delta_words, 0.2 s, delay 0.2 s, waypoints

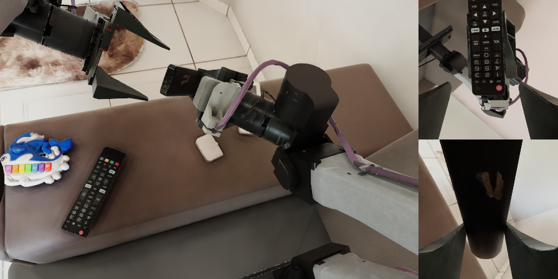R 43 415 319, -85 16 51, 27 -70 66, 45. L -38 364 299, 91 42 1, 33 -73 59, 82. Camera 578, 13 88 45, 99 -15 0

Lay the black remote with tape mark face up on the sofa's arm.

R right 2 up 9 near 1 tipaway 1 close 15 L right 29 down 1 near 3 tipnear 4 ccw 1 tipright 3 open 1
